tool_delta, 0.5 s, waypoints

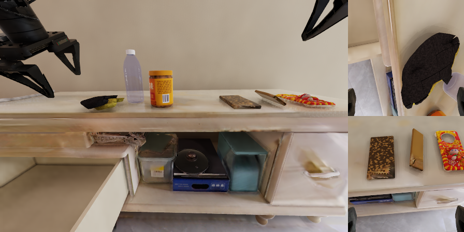R 271 -62 234, 9 59 80, 99 0 -10, 97. L -268 11 316, 1 89 46, 8 -46 88, 97. Camera 105, -1 32 95, 100 2 0

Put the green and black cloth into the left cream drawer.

R500500500500500500501 L490550495505504493501
